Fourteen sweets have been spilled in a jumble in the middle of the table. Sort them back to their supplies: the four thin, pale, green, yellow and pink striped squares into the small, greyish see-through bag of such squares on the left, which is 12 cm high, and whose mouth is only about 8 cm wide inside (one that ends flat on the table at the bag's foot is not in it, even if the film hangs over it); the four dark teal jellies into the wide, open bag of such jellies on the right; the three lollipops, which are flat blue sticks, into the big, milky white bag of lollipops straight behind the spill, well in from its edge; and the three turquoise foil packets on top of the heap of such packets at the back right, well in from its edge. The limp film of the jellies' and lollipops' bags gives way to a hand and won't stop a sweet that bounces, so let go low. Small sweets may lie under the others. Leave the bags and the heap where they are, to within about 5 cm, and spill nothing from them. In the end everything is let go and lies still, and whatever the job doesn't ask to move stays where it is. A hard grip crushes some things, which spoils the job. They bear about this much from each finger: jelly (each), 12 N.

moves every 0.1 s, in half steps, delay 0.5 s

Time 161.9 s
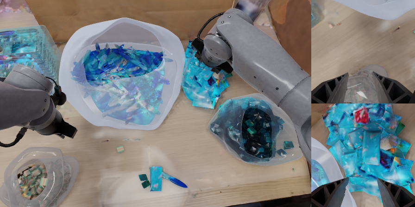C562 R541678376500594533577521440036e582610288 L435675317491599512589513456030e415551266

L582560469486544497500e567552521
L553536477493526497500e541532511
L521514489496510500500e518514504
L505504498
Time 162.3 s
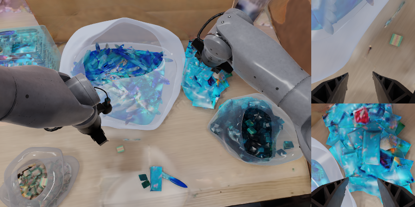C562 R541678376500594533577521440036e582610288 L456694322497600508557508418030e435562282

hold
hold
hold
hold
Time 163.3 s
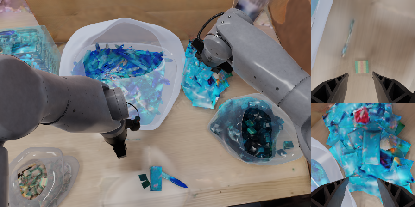C562 R541678376500594533577521440036e582610288 L470704317500600500533500406030e447572287

L498514499
L500510500
L500510500
L499512502
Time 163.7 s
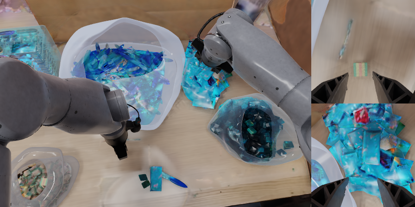C562 R541678376500594533577521440036e582610288 L470706316500600500534500406030e448573287

L499516502
L499510502
L500508500
L499508502
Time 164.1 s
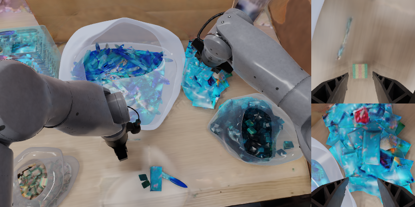C562 R541678376500594533577521440036e582610288 L470708316500600500534500406030e448575287

L499508502
L499508502
L499508502
L500500500
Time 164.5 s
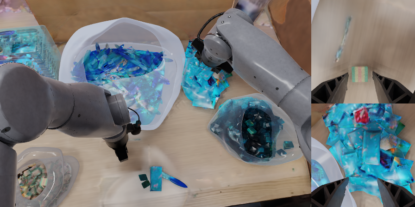C562 R541678376500594533577521440036e582610288 L470710316500600500534500406030e448577287

hold
hold
hold
L500500500500500500494
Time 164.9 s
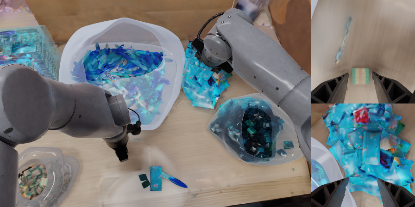C562 R541678376500594533577521440036e582610288 L470711316500600500535500406029e448578288

L500500500500500500494
L500500500500500500487
L500500500500500500489
L500500500500500500493
L500500500500500500494
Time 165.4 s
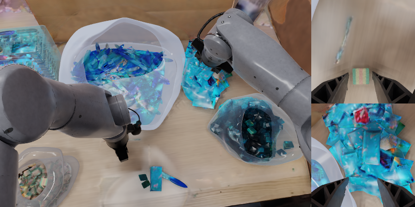C562 R541678376500594533577521440036e582610288 L470711316499600500534501406028e448578288

L500500500500500500494
L500500500500500500494
L500452500500500500504
L500402500
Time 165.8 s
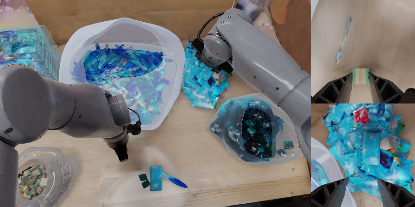C562 R541678376500594533577521440036e582610288 L470711316499600500534501406019e448577287

L499372508
L499372508
L500422506
L500470506
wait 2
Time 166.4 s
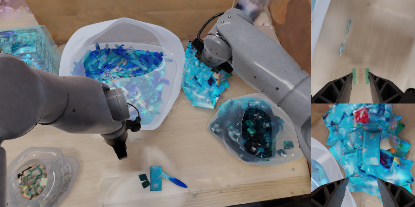C562 R541678376500594533577521440036e582610288 L471700315499600500534500406019e447569286

hold
hold
hold
hold
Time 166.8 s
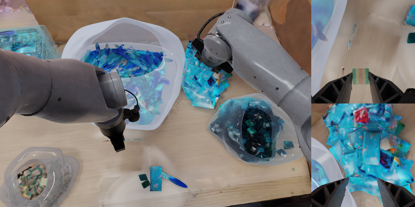C562 R541678376500594533577521440036e582610288 L471687316499600500534501406019e445557282

L473494503499494502500e489494496
L407478503502482507500e460474483
L327458493507466511500e423450460
L282446465507452511500e396434437
L285446425504444506500e382434415
L324458395503442497500e382446400
L383474381500448489500e393462398
L437488395499458487500e418480411
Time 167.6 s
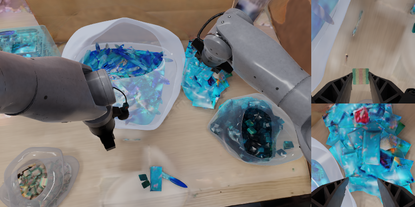C562 R541678376500594533577521440036e582610288 L459684316497600501542502409019e440554279

L474496433500474489500e449492442
L492500471500490494500e479498475
L498500495
hold
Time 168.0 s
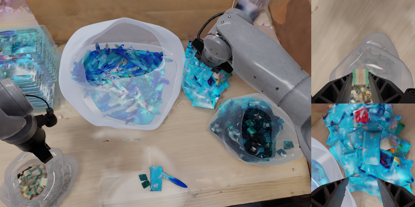C562 R541678376500594533577521440036e582610288 L421675300494600501572505431019e419543264

hold
hold
L497530501
L497560501
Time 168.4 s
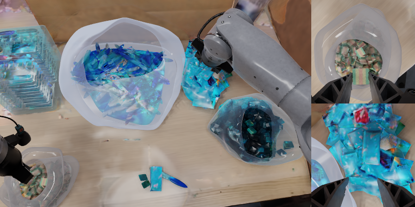C562 R541678376500594533577521440036e582610288 L415674288500600500582500443019e409541254

L499554497
L501554498
L499564502
L500554496
L500554496
L499566502
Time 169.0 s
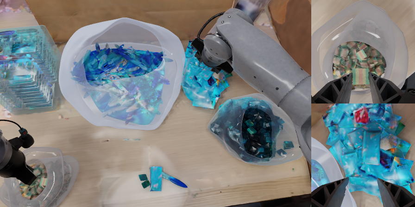C562 R541678376500594533577521440036e582610288 L415681289500600500582500442019e408545257

L499554497
L499532497
L497520501
L498514499502498501514
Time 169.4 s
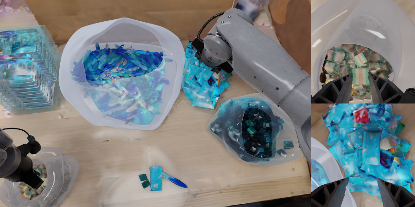C562 R541678376500594533577521440036e582610288 L415691289500600500582500442019e407553263

L500508500502498501510
L500462500500500500506
L500418500
L500394506
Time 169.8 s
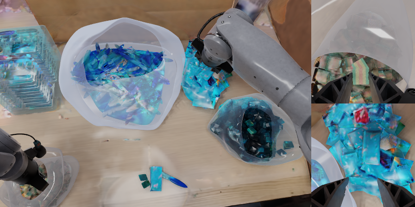C562 R541678376500594533577521440036e582610288 L415700289501600500582499442019e406560266

L502392507
L518396509
L534402513
L526442510
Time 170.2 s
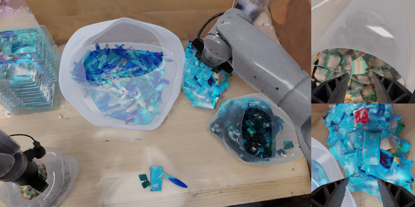C562 R541678376500594533577521440036e582610288 L415696288501600499582499443030e406558265

L508478507
hold
hold
hold
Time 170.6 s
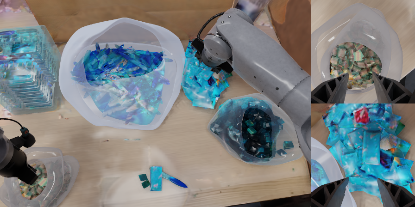C562 R541678376500594533577521440036e582610288 L417676289501600499582499443030e409543255

hold
R485506490499496497500e497502501
R441524458495484496500e492504503
R389548409489468494500e488508504
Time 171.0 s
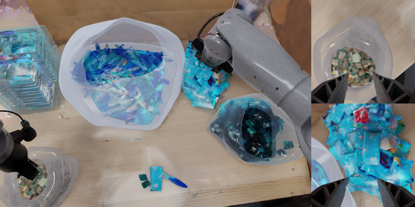C562 R541678376500594533577521440036e582610288 L420671290500600500582500443030e411538252

R352568354484454492500e483510506
R343580304478446490500e478512507
R360584265474442490500e476512506
R394574248471444491500e479512505
R433560259471450491500e481510504
R464540300477462493500e486508503
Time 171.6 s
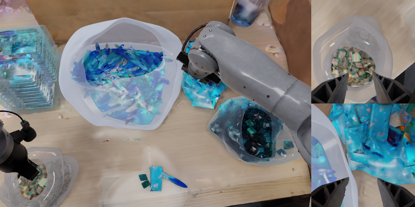C562 R528684364499596528585515450036e580611288 L420671290500600500582500443030e411538252

R485522370484476496500e491504501
R495508445492490499500e497502501
R498500489
hold
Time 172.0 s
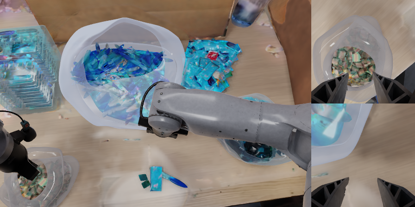C562 R504700319498600510599503483036e577613289 L420671290500600500582500443030e411538252

hold
hold
R498502499500498500509
R500504500500500500509
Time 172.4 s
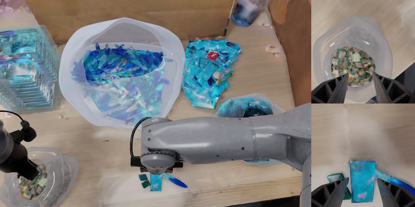C562 R501704297500600500600500497036e575614290 L420671290500600500582500443030e411538252

R499508502500500500505
R499510502
R500510500e493490508
R501510498e493488508
R502506505
R501506503
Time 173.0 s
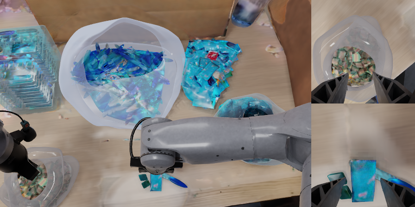C562 R500704297500600500600500497044e575614290 L420671290500600500582500443030e411538252

R499508502
R500508500
R500510500
R501510498
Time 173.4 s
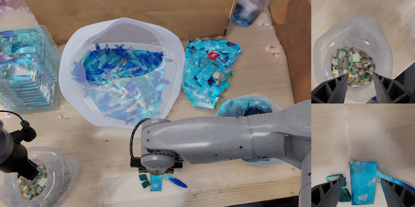C562 R500705297500600499600500498044e574613291 L420671290500600500582500443030e411538252

R501510498
R501510498e494494504
R501510498e493494506
R501506503
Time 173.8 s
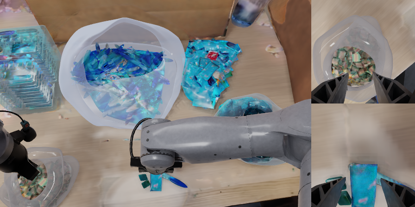C562 R500706297500600500600500497044e573613291 L420671290500600500582500443030e411538252

R501506503
R502508501
R500508500
R501508498
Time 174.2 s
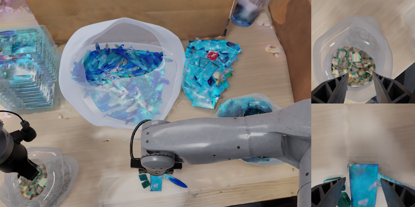C562 R500708297500600499600500498044e573613291 L420671290500600500582500443030e411538252

R501508498
R501510498
R501510498
R500500500
